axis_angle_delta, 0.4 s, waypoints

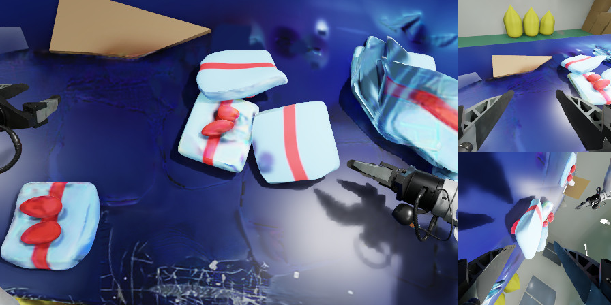R 415 -290 107, 43 85 -31, -26 44 86, 77. L 458 374 234, 77 -24 -60, -27 -96 3, 82. Camera 112 -39 810, 40 4 -91, 10 -100 0

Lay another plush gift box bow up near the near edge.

right position: 0.4 -0.6 -1.3; rotation: 0.33 0.91 -0.23 2.3; gripper: 7.8
left position: 0.0 0.0 0.0; rotation: 0.73 0.62 -0.28 0.1
